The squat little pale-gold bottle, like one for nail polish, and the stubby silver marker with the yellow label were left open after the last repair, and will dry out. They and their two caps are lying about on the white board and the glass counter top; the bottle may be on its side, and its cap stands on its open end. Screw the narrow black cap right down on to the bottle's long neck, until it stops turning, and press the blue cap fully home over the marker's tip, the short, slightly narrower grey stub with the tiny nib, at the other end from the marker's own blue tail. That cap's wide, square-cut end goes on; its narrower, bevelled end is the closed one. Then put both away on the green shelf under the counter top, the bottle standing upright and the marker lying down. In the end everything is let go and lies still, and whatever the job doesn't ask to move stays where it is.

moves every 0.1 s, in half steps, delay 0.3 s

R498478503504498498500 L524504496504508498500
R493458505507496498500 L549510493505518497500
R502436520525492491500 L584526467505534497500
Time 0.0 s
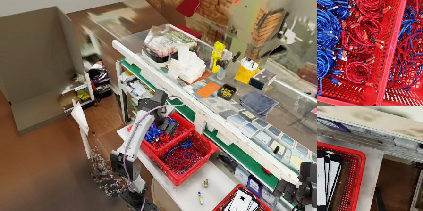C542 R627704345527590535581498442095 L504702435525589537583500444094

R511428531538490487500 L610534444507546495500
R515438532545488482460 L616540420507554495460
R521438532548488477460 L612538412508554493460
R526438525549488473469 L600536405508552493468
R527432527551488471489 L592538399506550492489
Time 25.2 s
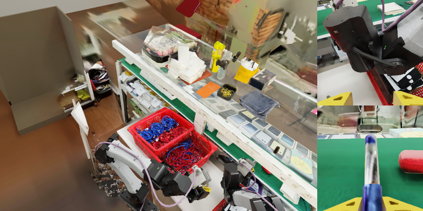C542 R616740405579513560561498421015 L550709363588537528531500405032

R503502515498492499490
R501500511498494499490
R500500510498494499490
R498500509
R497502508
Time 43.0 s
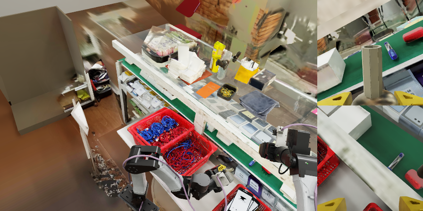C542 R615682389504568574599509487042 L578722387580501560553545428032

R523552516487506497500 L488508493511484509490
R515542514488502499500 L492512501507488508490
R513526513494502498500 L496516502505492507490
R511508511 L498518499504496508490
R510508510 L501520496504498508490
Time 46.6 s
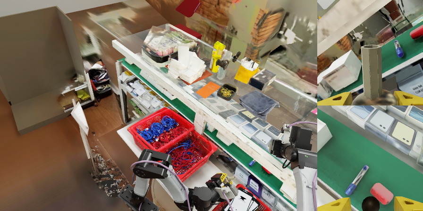C542 R629690397519568571597499475034 L577722379572495569559557443032

R499516504
R498508503
hold
hold
hold
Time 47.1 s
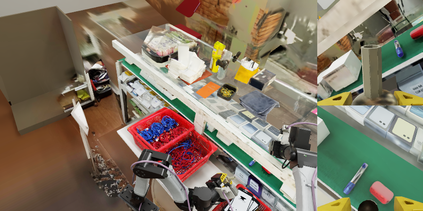C542 R629694398518570569597499475034 L577722379572495569559557443032

hold
hold
R500498500500502500466
R500498500500500500466
R500498500500502500485
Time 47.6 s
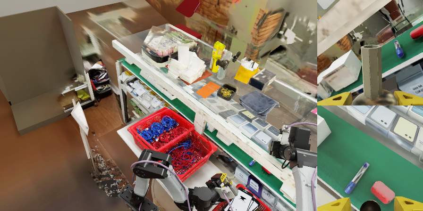C542 R629694398518570569597500476034 L577722379572495569559557443032

R500498500500502500485
R500498500500502500485
R500488497
R499478494
R486480479492496504490
R473490463483490509490 L499500502
R454456484503470512490 L499500502
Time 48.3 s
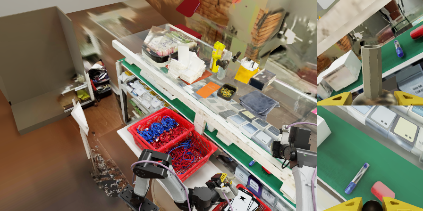C542 R629693398518570569597500476016 L577722379572495569559557443032

R440422512527452514490 L500500500
R427440512535438517490 L500498500
R418468504535430520490
R410494483535424520490
R402484466542422520490
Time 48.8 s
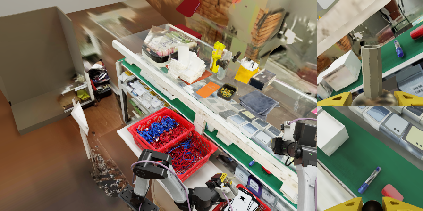C542 R624684398505566575599506488016 L577722379572495569559557443032

R401470448552422518490 L500496500501498498490
R401462435560422517490
R400470417565422515490
R402480405565422515490
R411496397563430514490 L500494500
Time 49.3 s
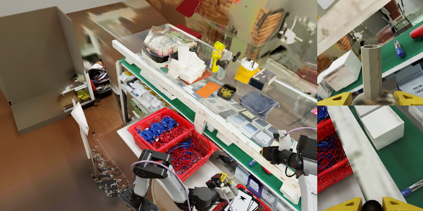C542 R611692394464554577593522528016 L577722379572495569558558443032

R419508393560438514490 L500496500
R429522412547452511490
R436528432537464508490
R448520459526474505490 L502500501
R455518473518482504490
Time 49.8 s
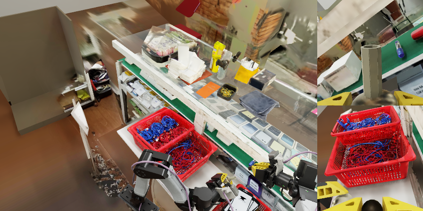C542 R597700377432526568573520565016 L577721379572495570559558443032

R465498483513486503490
R474486485510490500490
R481480485507492501490
R482482484506492502490
R482484484504492501490
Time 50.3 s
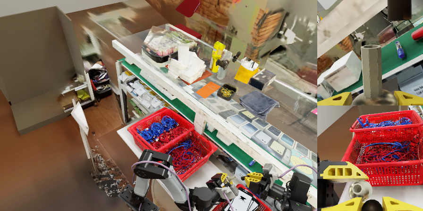C542 R591708372425518563566515574016 L577721379572495570559557444032

R482484484503492502490
R484488485503494502490
R489494489
R494502495
R498506499
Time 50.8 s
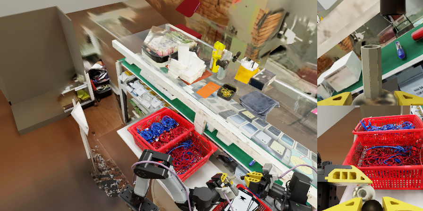C542 R589706371423516562564513576016 L577721379572494570559557444032

R502506501
R502506501
R502504501
R502504501
hold
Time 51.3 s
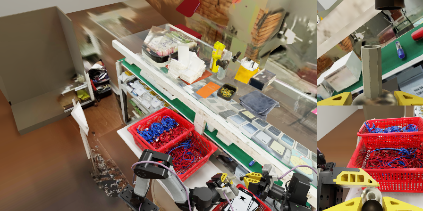C542 R588705370422515561563513577016 L577721379572494570559557444032

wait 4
R496500505
R491498508
R486498512
R486498515
R490504515
R495506516
